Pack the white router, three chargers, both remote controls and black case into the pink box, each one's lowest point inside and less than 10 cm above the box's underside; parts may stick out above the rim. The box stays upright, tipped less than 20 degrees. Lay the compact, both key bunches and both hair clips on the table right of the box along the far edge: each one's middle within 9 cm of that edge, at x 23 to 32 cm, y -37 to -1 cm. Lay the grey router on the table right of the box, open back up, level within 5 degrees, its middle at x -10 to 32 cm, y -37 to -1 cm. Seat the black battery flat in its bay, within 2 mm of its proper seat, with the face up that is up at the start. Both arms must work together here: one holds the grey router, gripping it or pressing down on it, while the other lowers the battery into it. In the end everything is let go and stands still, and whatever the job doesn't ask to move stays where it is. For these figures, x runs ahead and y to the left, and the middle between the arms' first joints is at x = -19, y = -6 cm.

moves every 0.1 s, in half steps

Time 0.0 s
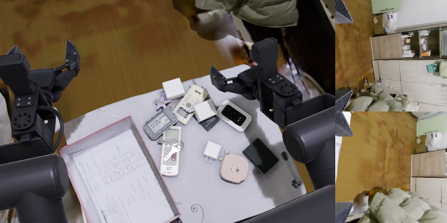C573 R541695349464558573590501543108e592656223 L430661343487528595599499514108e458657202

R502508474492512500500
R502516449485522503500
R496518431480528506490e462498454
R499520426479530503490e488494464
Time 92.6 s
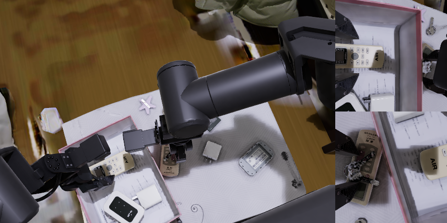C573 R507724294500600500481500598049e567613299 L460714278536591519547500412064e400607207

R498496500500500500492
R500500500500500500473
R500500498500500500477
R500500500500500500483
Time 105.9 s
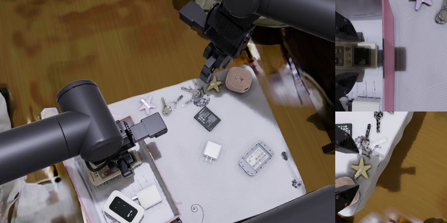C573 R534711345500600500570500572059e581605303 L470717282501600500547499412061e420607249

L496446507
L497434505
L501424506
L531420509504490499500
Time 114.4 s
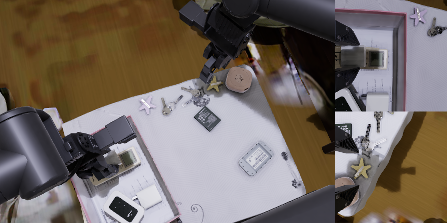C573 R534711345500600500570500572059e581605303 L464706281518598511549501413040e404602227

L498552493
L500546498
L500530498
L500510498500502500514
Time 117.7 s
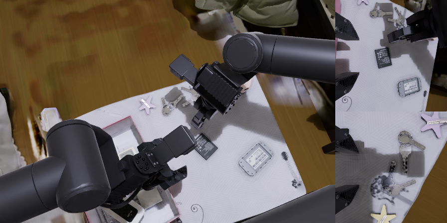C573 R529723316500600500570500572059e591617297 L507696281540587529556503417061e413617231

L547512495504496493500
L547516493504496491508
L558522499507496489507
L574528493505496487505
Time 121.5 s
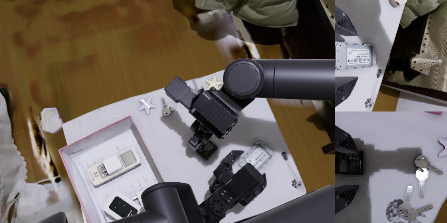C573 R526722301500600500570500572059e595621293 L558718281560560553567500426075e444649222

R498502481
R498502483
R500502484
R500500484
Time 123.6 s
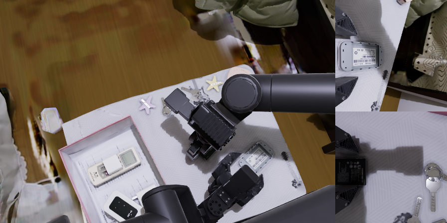C573 R525728296499600500571501571059e595626290 L557725281559560553567500426073e446650221

R502510499 L499506498498500501483
R500506498 L500500502500500500474
R500504498 L499498504500500500482
R502504499 L500500502500500500489
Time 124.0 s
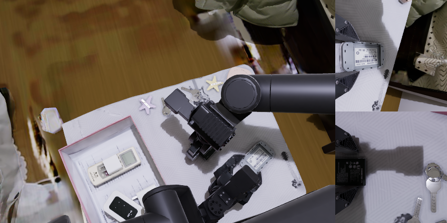C573 R525729296499600500571501571061e595626290 L558725281559561553567500425056e447650221

R502504499 L498500501500500500490
R502504499 L498500501500500500490
R502504499 L500500502500500500490
R502504499
R502504499
R502504499
R502504499
R502504499
R502504499
R502504499
R502504499
R502504499
R502494499
R502484499
R500488500
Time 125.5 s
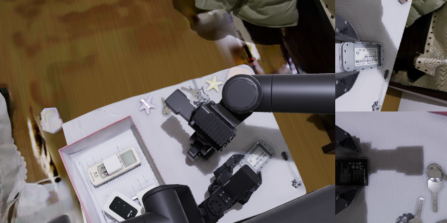C573 R526728295500600499571500571061e595626290 L558725281559561553567500425056e447650221

R499494504
R500498502502500500492
R500498502500500500492
R500500502500500500472
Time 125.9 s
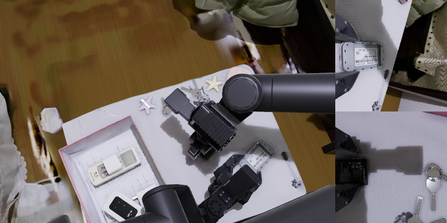C573 R526727295500600500571500571052e595626290 L558725281559561553567500425056e447650221

R500500502500500500476
R500498502500500500482
R500498500500500500484
R500484500500500500484
R500470500500500500484
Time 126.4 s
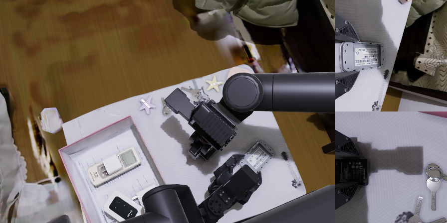C573 R526725295500600500571500571048e596625291 L558725281559561553567500425056e447650221

R499454504
R499444504
R499462504
R499486504
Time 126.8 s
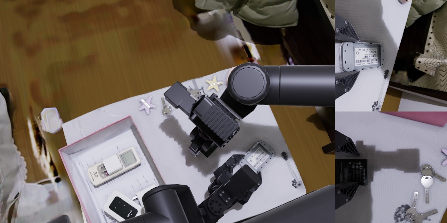C573 R525718295500600500571500571048e598622292 L558725281559561553567500425056e447650221

hold
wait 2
R519500507502516500490
R534500514503534503490
R545504517503540503490
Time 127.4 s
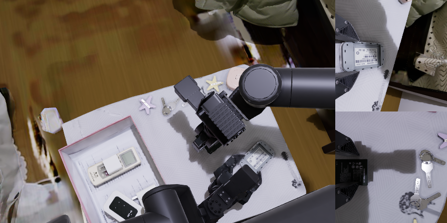C573 R530717298499600502581500559048e604622290 L558725281559561553567500425056e447650221

R544502515501540504490
R542502514501540504490
R541502516503540503490
R542502514503538503490
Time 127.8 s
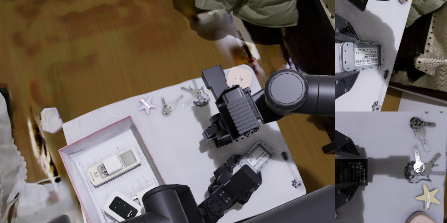C573 R538717302497600505594501534048e614621284 L558725281559561553567500425056e447650221

R542502512501540502490
R544502513501540504490
R542502514503540505490
R545502511503540503490
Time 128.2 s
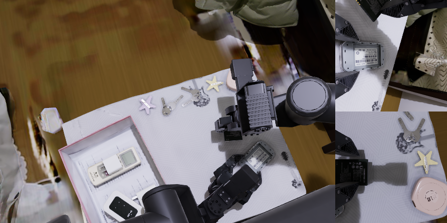C573 R546717306496600509600504506048e623620279 L558725281559561553567500425056e447650221

R544502506501538502490
R544504496501538504490
R543504492503540505490
R542504477501538502490
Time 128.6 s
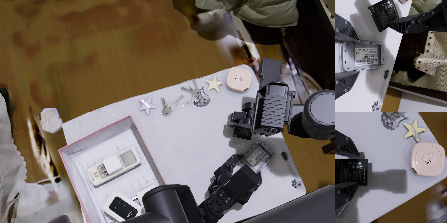C573 R555717306496599512597506477048e630618273 L558725281559561553567500425056e447650221

R538504470501538502490
R532504462503538505490e525508457
R528504459503538505490e523512456
R528506453501540504490
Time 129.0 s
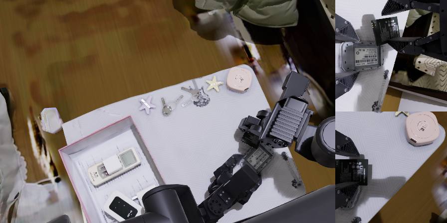C573 R561717300497599516587510451048e634619266 L558725281559561553567500425056e447650221

R525506455501538502490
R514506468500522502490
R509508471500516502490
R511506478501520502490
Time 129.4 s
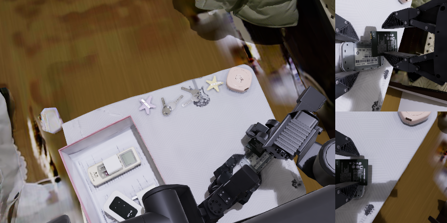C573 R565718295499598518576512436048e636621262 L558725281559561553567500425056e447650221

R510506474501520502490
R507506479500516502490
R503508480500508502490
R499510485
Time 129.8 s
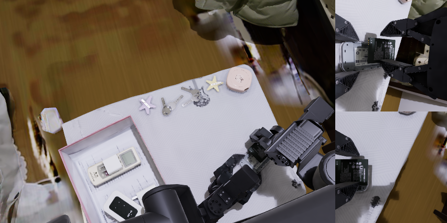C573 R566719292500598518570513429048e636622260 L558725281559561553567500425056e447650221

R499512485
R499514485
R502512490
R501506494
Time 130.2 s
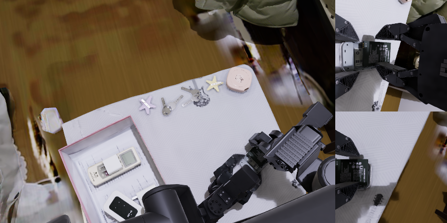C573 R566721290499598518570513430048e636623259 L558725281559561553567500425056e447650221

hold
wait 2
R501506496
R499510496500498500490
R501510496
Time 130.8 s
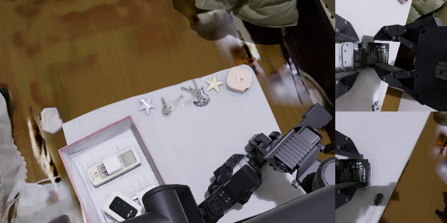C573 R566722289499598518570513430048e635623258 L558725281559561553567500425056e447650221

R501508496
R499506494
R500504492
R498502491
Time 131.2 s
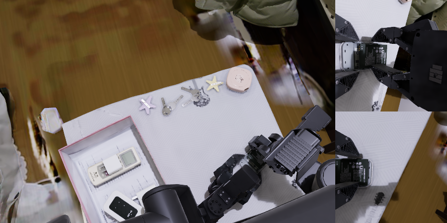C573 R566723288499598518570513430048e635624258 L558725281559561553567500425056e447650221

R495502488
R493500488
R493500488
R495502488
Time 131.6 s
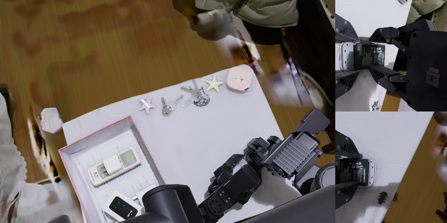C573 R565723287499598519570514430048e635625258 L558725281559561553567500425056e447650221

R495502488496500501490
R498502491494500501490
R499502494492500500490
R499502496492500500490
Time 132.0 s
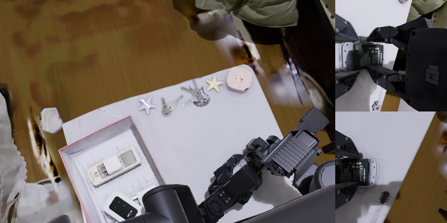C573 R565723286499599516570512429048e635625258 L558725281560561553567500425056e447650221

R499504496490500500490
R499504496490500500490
R499504498492500500490
R500504498492500500490
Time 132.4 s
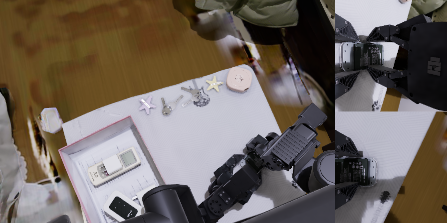C573 R565724287499599511570508429048e634624259 L558725281560561553567500425056e447650221

R500504498490500500490
R500504498490500500490
R500504498492500500490
R500504500492500500490
